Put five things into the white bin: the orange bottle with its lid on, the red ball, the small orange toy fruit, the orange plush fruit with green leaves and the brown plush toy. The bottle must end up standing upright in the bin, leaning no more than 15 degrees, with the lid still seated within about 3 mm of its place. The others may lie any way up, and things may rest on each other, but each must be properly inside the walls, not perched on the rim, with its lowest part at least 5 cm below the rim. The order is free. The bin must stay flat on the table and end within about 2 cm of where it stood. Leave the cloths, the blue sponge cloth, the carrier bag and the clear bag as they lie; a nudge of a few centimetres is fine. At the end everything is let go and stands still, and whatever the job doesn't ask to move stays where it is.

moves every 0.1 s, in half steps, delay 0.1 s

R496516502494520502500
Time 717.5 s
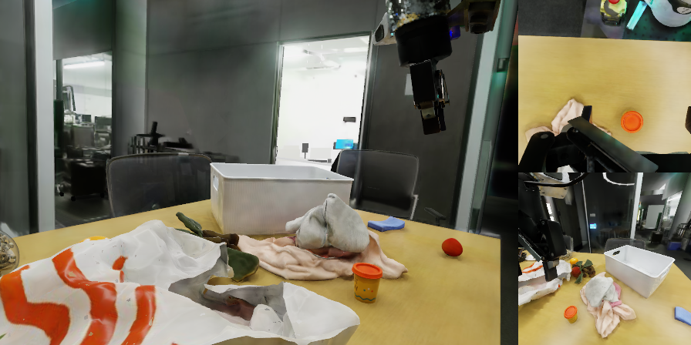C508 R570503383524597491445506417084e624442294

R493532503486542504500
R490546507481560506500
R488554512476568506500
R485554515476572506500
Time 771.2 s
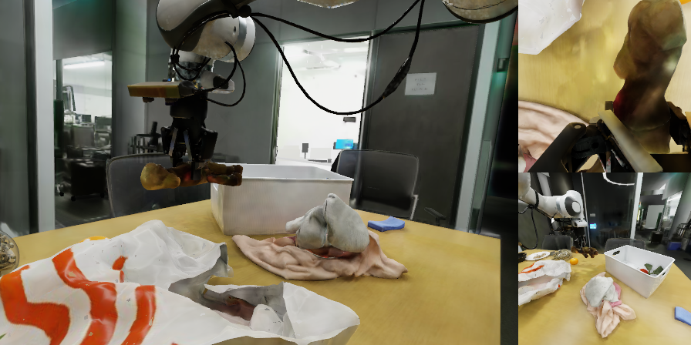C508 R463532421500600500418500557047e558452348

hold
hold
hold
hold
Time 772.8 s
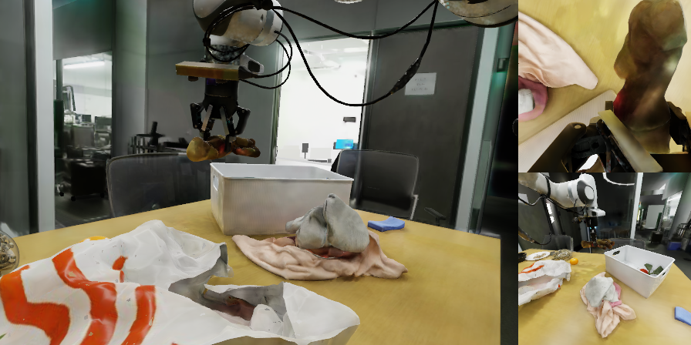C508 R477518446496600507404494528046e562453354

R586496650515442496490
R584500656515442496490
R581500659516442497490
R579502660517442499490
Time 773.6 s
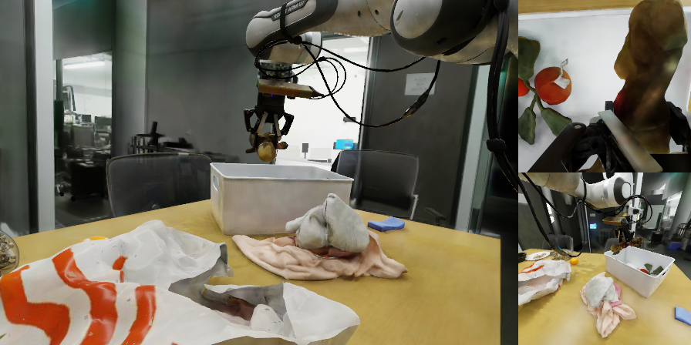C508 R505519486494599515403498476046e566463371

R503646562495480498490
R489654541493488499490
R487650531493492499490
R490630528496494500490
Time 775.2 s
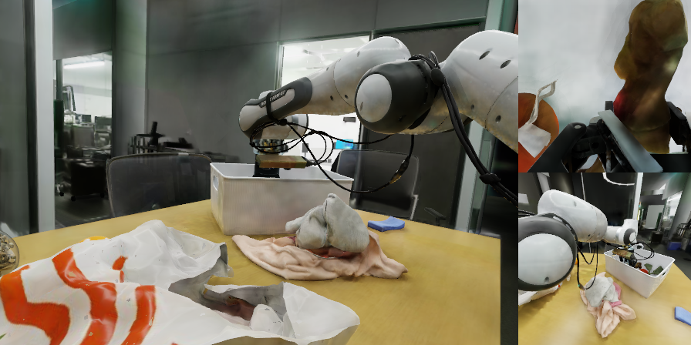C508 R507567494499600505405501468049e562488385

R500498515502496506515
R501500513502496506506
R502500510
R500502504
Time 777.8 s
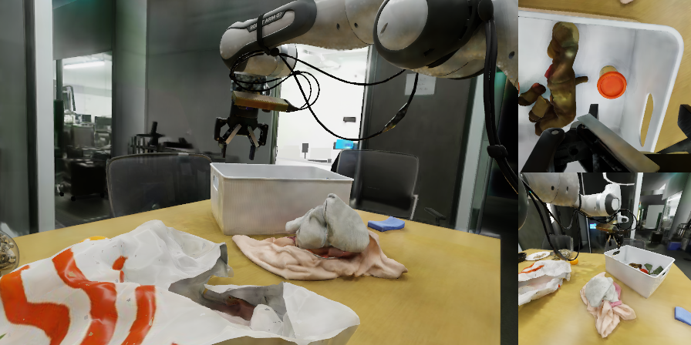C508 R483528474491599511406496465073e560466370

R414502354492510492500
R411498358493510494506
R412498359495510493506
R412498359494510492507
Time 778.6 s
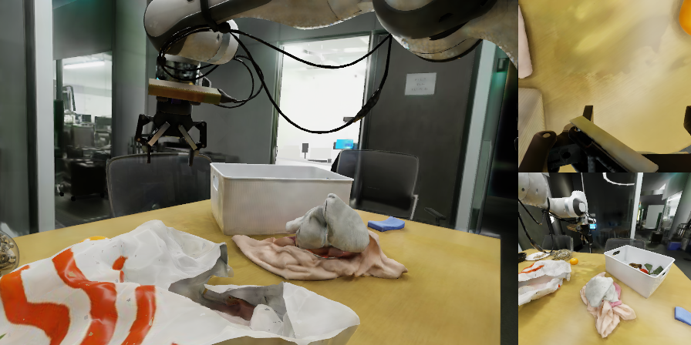C508 R449530432494600506406496467082e549463356

R407546383494510492500
R410568397494510492500
R415582408494510492500
R434572432497510493500
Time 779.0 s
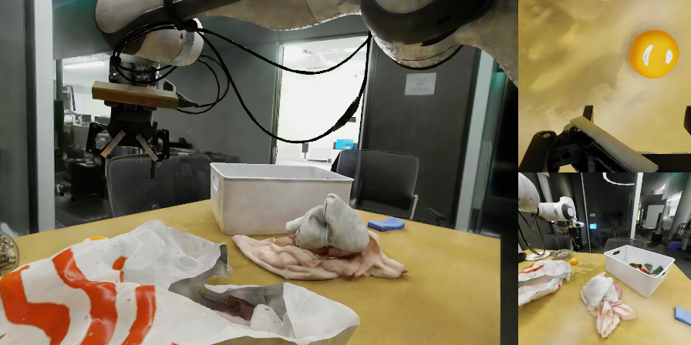C508 R434537412495600502405496468082e542467351

R450558454498510494500
R467534475500510496500
R477516488501508497500
R488502498501508497500
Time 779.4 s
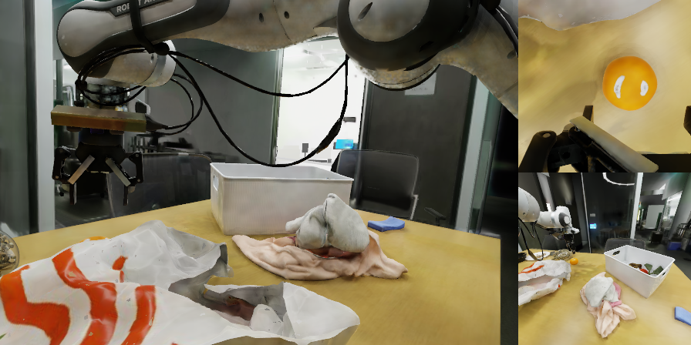C508 R426547403497600500405498470082e536474350

R494496502501508497500
R497494503501508497500
R501496502501506497500
R503496501500506496500
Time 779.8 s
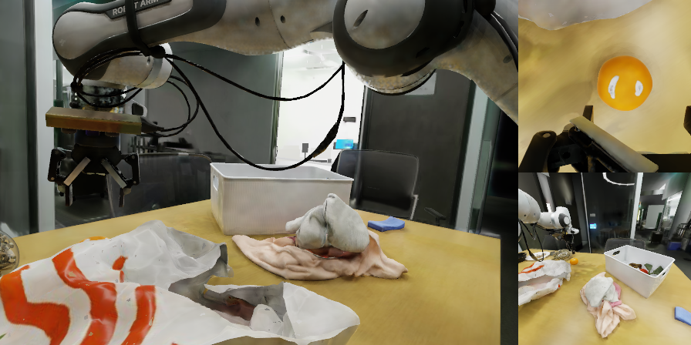C508 R425547402497600501405497470082e535476350

R503498501500506496500
R503498501498506496500
hold
hold
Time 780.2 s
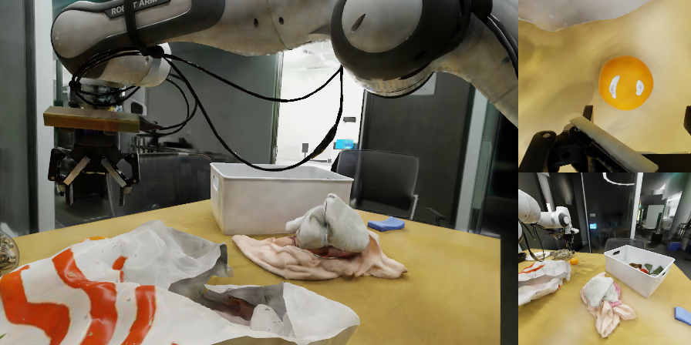C508 R425547403498600501404498472082e535477350

hold
hold
hold
hold
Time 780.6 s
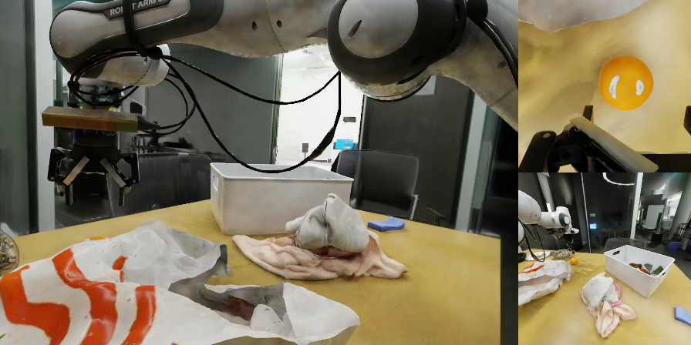C508 R425547403499600500404499473082e534478350

hold
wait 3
R502524499
R504550498499500498500
R504580498
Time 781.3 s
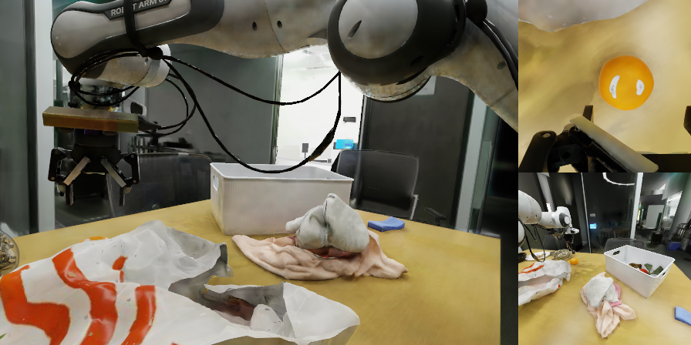C508 R425548403499600500404499473082e534478351

R501600502499500498500
R499598503
R497588503
R497566503
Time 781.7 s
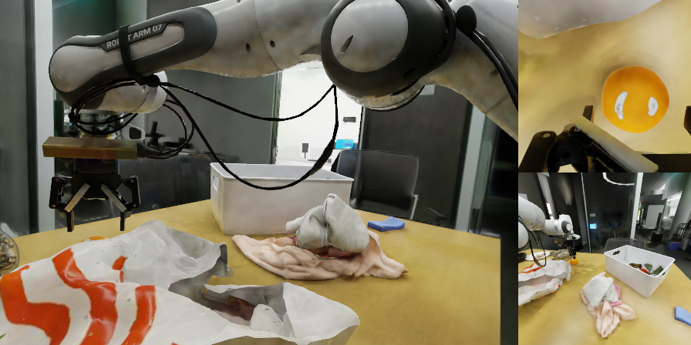C508 R426561402501600498404501473082e533481351

R497550503
R498536505
R498528505
R498522505
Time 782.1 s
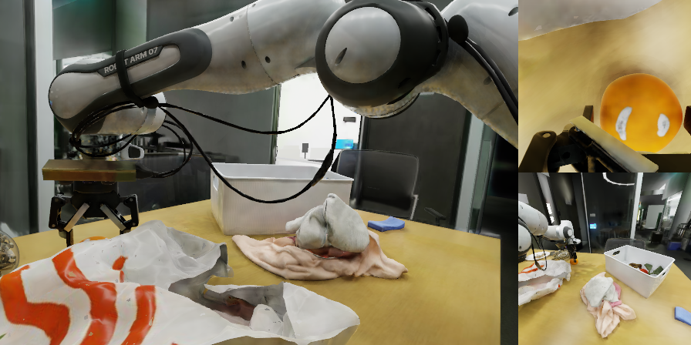C508 R426569402502600498404501473082e532483352

R498518505
R498514505503500503460
R498512505503500503460
R498508505503500503460
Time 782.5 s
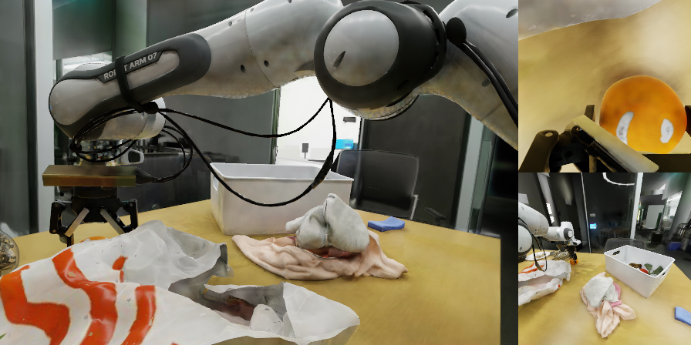C508 R426571402502600498404501473075e532484352

R498508505503500503460
R498508505503500503460
R498508505503500503460
R503480507503500503460
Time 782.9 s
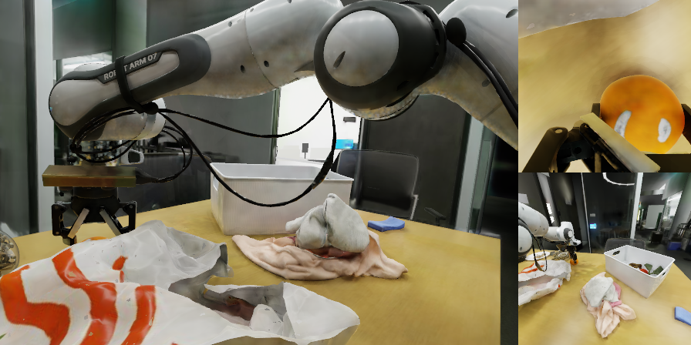C508 R425571402501600499404501473069e532484352

R508452509
R516406513
R524364516
R530344513
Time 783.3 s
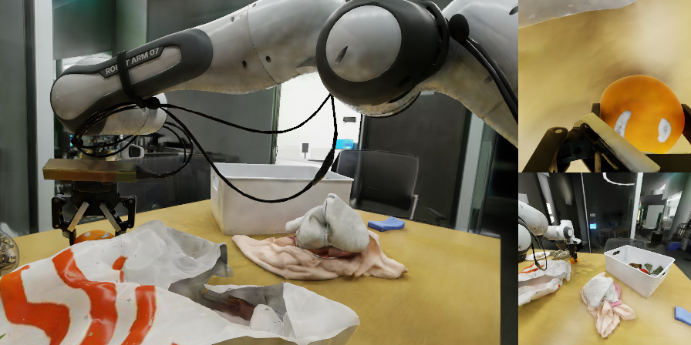C508 R425566404499600500404499473069e533482352

R531340513
R527374508
R522408506
R516450502498496494490
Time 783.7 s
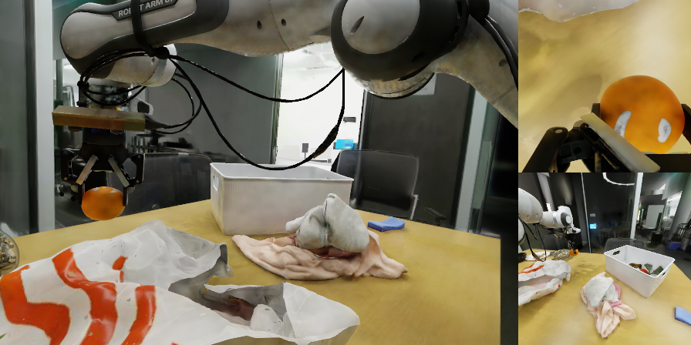C508 R427545406498600501403499475069e536476352

R511474500498496494490
R508488499498496496490
R506492499498496496490
R506492499498496496490
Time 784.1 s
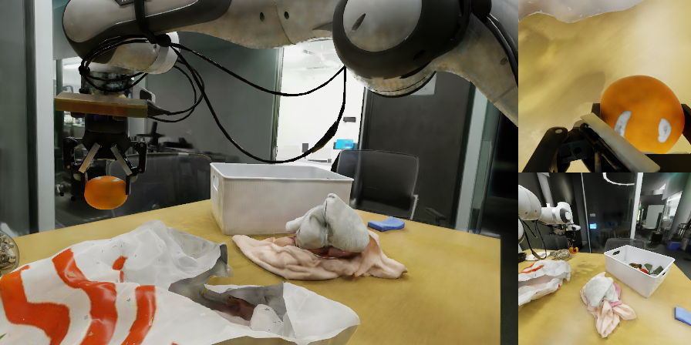C508 R428541406499600501403499475069e536476352

R506492499498496496490
R503492501
R500494500
R497498499
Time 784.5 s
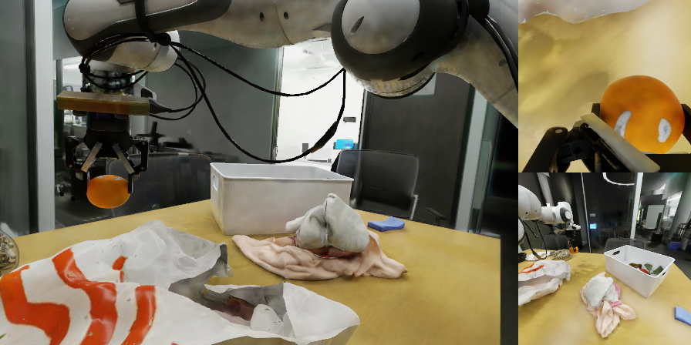C508 R429540407500600500403501474069e536477352

R496500495
R496500495
R498500496
hold
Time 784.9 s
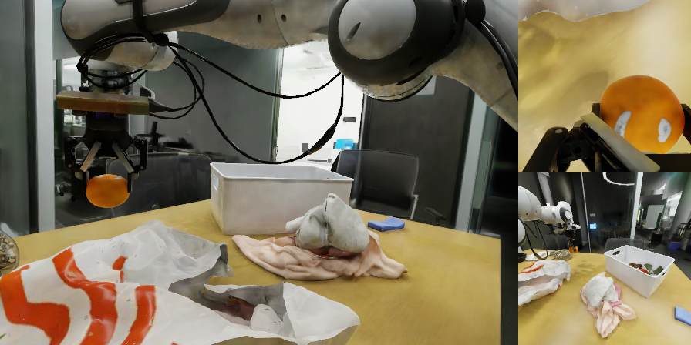C508 R429540407501600501404501473069e535478352

hold
hold
hold
hold
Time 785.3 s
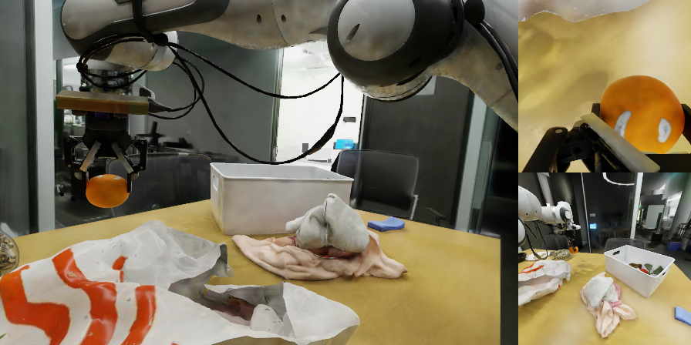C508 R429540407501600500404501473069e535478352

hold
R519478514
R539458529
R574432556
R603412573
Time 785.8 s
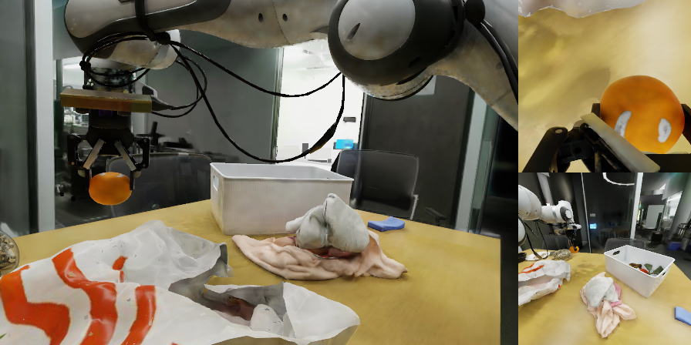C508 R430538409501600501404501473069e536476352

R630418586
R646432588
R654460584
R656482581
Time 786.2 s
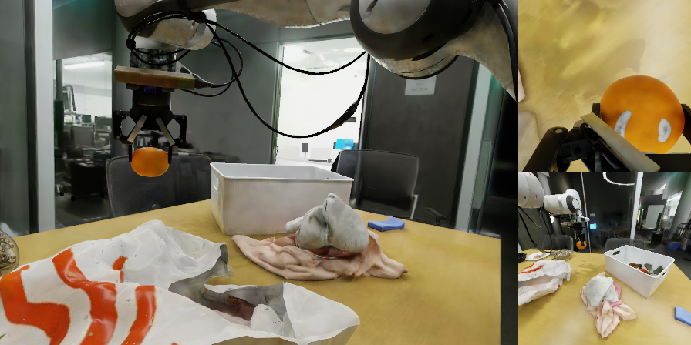C508 R446526425500600501403500474069e544468356

R654498580
R648504582
R646506583
R642504583
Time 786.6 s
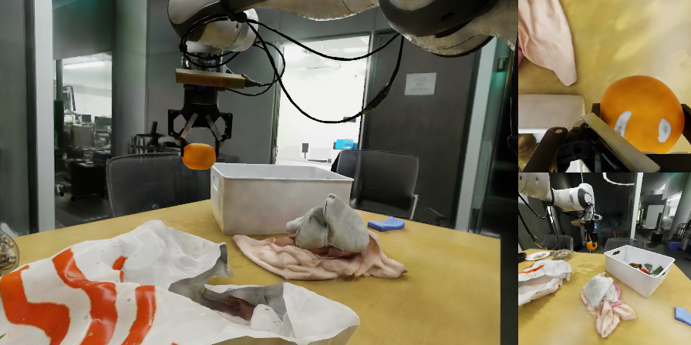C508 R469524441502600500403502474069e555461359

R640502584
R638502584
R637502587500498504490
R635502588
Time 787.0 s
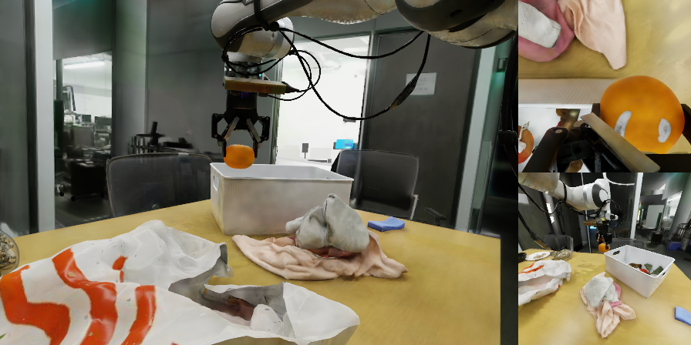C508 R491524456502600499403502474069e562457362

R633502591
R631502594
R628510595
R624520602
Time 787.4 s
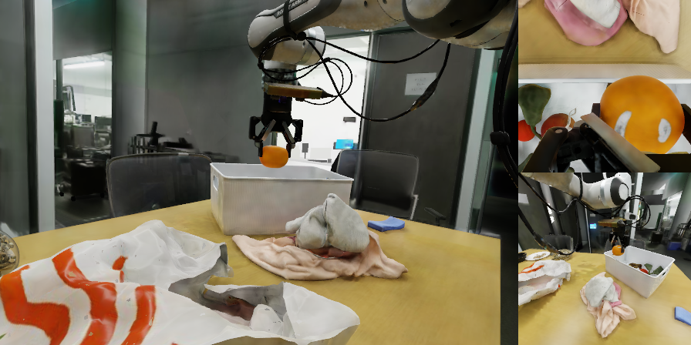C508 R513524471501600498403501474069e569458366

R600564592
R578604582
R540646559
R512668538
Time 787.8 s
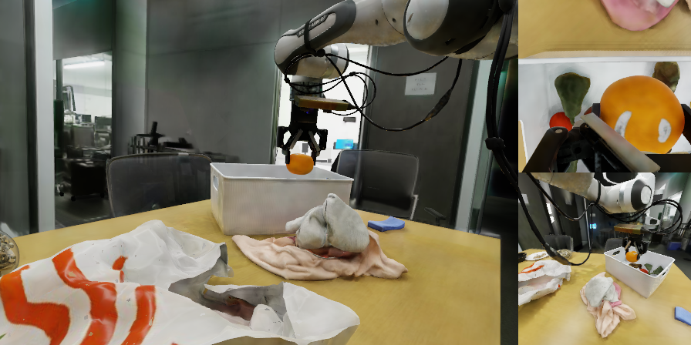C508 R530532483500600498403500474069e573461372

R497664519
R494648507
R494616501
R492590497
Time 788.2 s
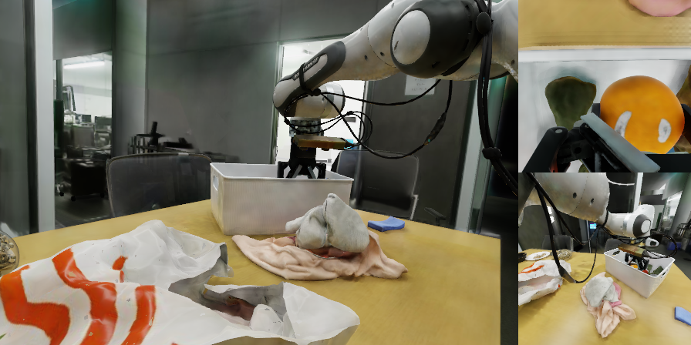C508 R532556487501600498404501474069e571467377

R492562497
R491546495
R491534495
R491528495
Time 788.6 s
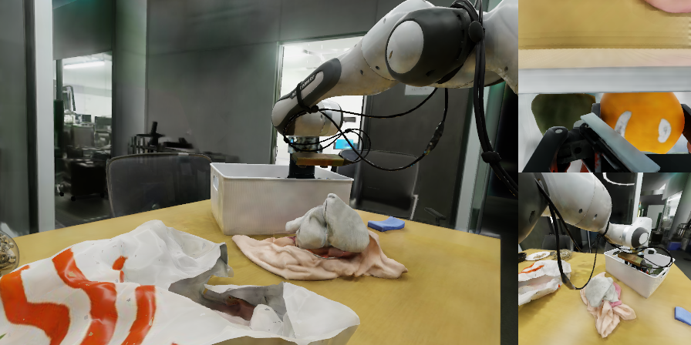C508 R532566487501600498403501474069e570469379

R490520496
R490514498
R490510498503498503515
R490510498503498503515
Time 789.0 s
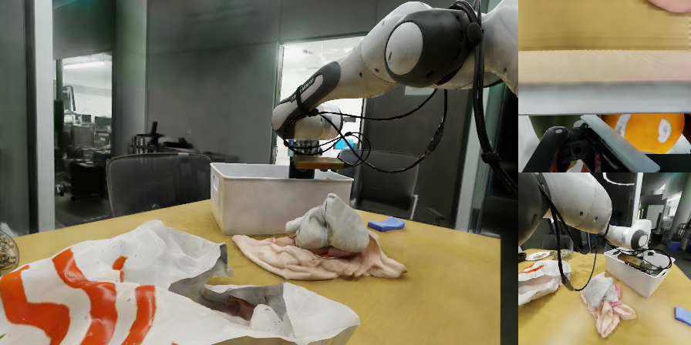C508 R532567487501600498403501474069e570470379

R490510498503498503515
R490510496502500504510
R493508494
R498504494
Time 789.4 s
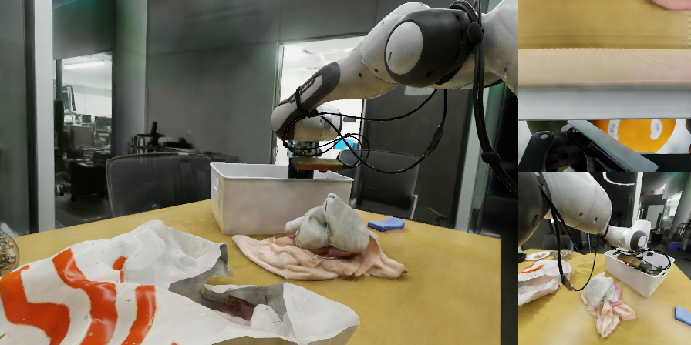C508 R531568487501600499404500473084e570470379

hold
hold
R504496498
R502494499
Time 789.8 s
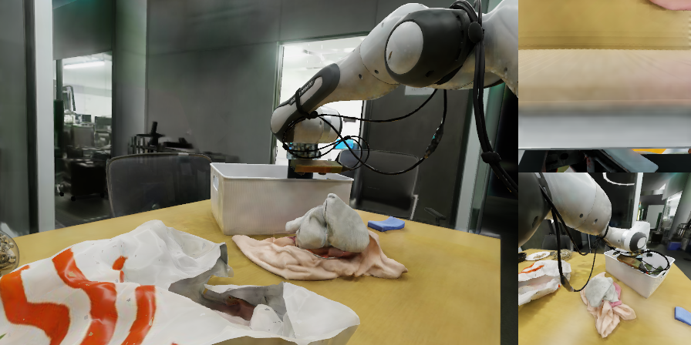C508 R531569487500600499404500473084e570470379

R501494497
R500494496
R500496496
hold
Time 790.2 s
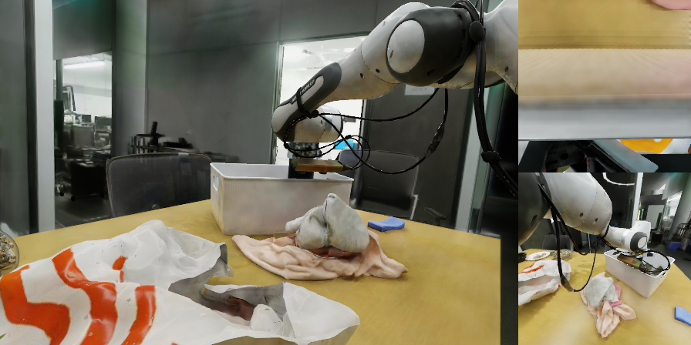C508 R531569487500600499404499473084e571470379

hold
hold
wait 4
R498474501
R500446500
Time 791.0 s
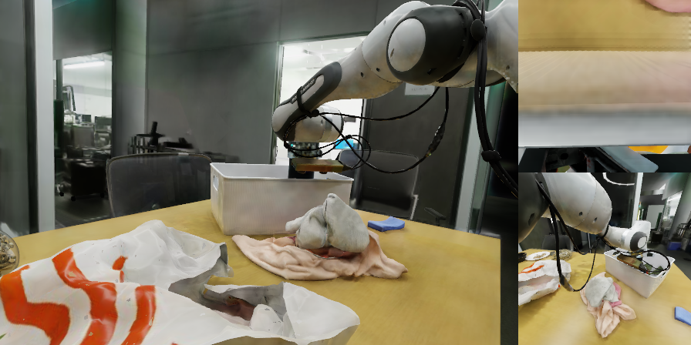C508 R531568487500600499404499473084e571469378

R500402500
R500366500
R500344500
R502336499
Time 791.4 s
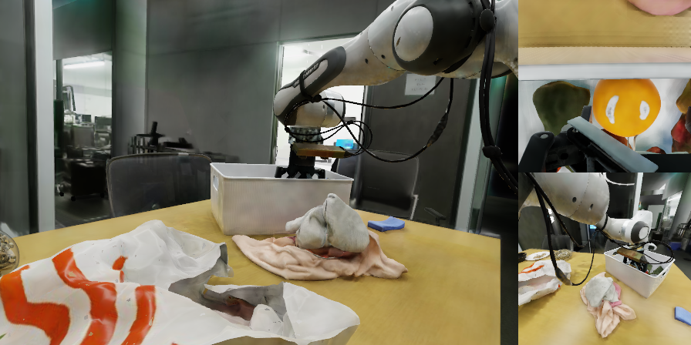C508 R530556486498600499404498473084e572465376

R502340499
R499346498
R500362500
R498378501499502494500
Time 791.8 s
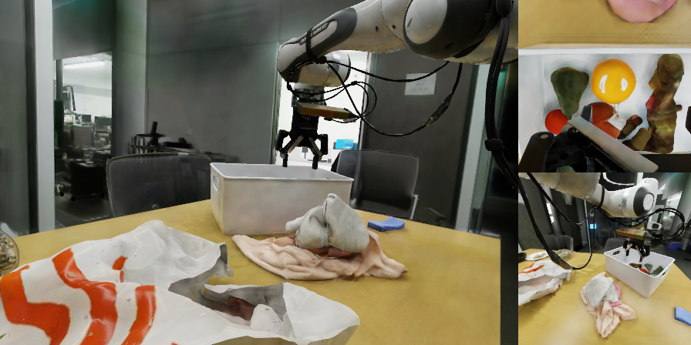C508 R529530484497600499404497473084e574461373

R500410504501502493500
R501438508501502493500
R503470512501502493500
R504492515501504493500
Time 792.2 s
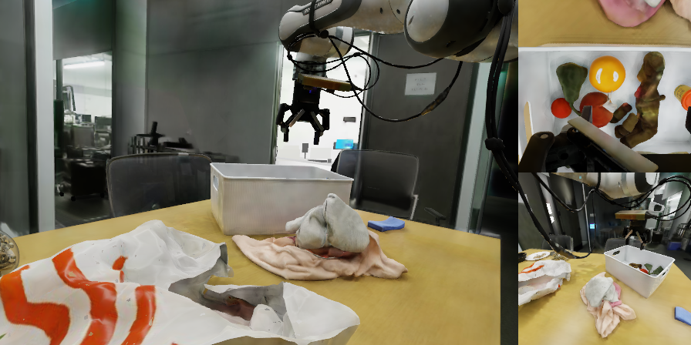C508 R529515483497600499404497472084e574461373

R505504517499504494500
R505510517499504494500
R505510517499504494500
R504508515501504493500
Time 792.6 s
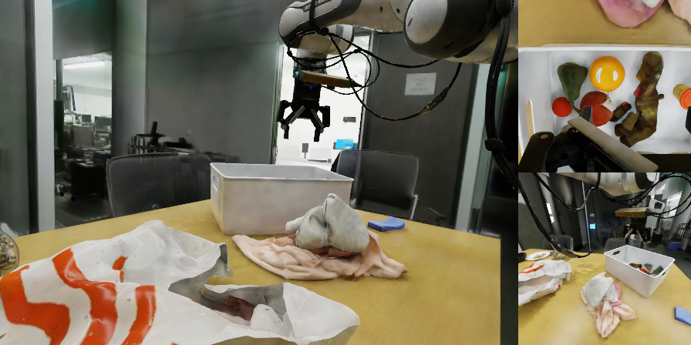C508 R529514482497600499404497472084e574461373

R503504516502502495500
R502494514
R500486511
R501484506
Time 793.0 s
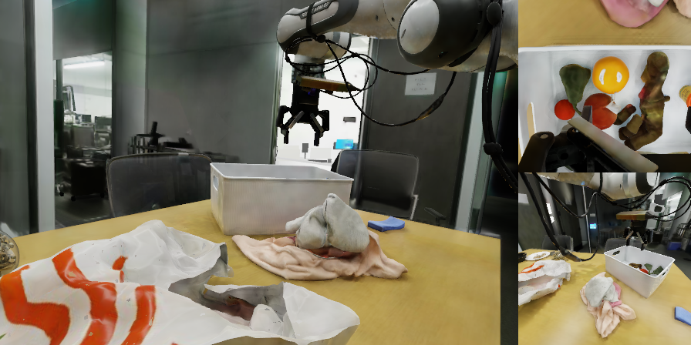C508 R529517484499600498404499473084e573464375

R499486503
R500494500
hold
R499504498
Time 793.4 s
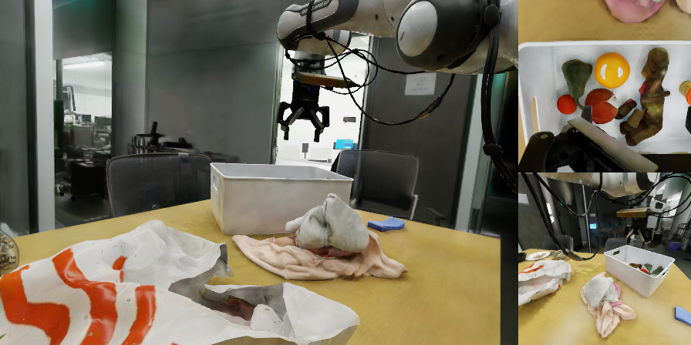C508 R529514485499600499404499473084e573465376

R499504498
R499504498
hold
hold
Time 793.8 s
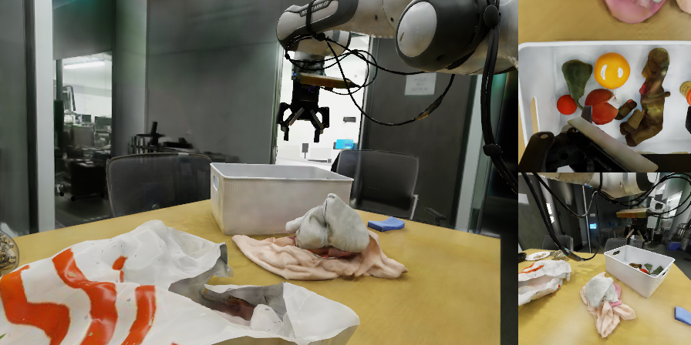C508 R529515485500600499404499473084e573465376

hold
hold
hold
hold
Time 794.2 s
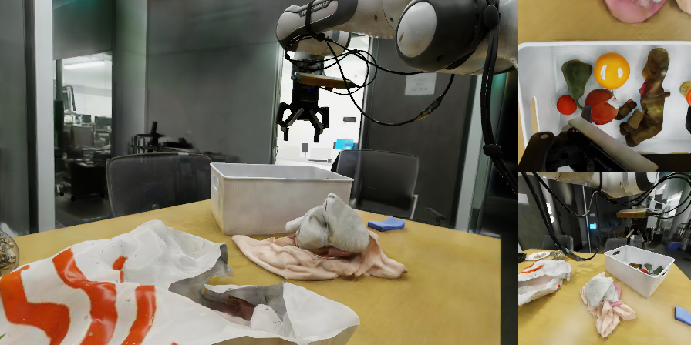C508 R529515485500600499404500473084e573465376

hold
hold
hold
hold
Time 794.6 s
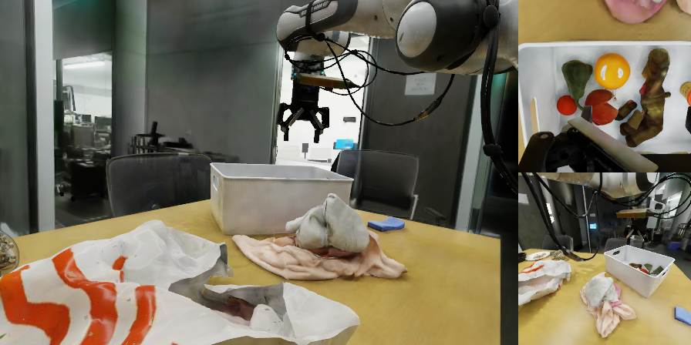C508 R529515485500600499404500473084e573465376

hold
hold
hold
hold
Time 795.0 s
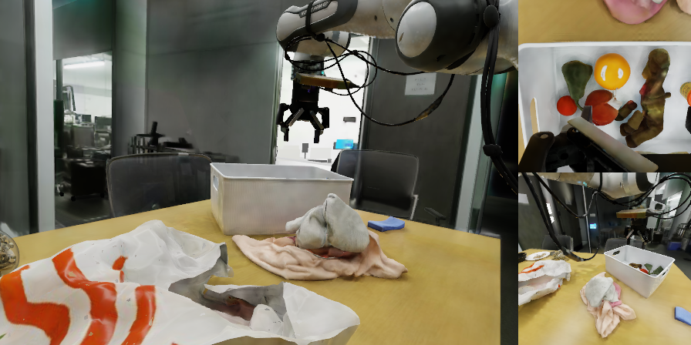C508 R529515485500600499404500473084e573465376

done
